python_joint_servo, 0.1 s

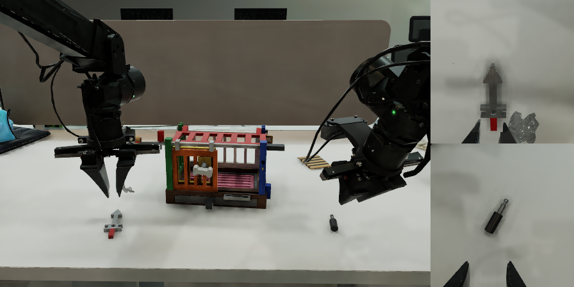R joints 21 72 45 -34 2 1, 287 -203 76, 44 14 -89, 31 -95 1, 31. L joints -19 109 87 -66 0 -25, 343 192 62, 0 -1 -100, 11 -99 1, 17. Camera -228 17 343, 95 0 -32, 0 -100 0
right.servo_j([0.360, 1.263, 0.788, -0.586, 0.038, 0.024])
right.gripper.move(0.031)
left.servo_j([-0.324, 1.903, 1.511, -1.149, -0.006, -0.432])
left.gripper.move(0.017)

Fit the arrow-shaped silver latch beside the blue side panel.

right.servo_j([0.360, 1.259, 0.787, -0.590, 0.035, 0.023])
right.gripper.move(0.030)
left.servo_j([-0.324, 1.903, 1.510, -1.149, -0.006, -0.432])
left.gripper.move(0.016)
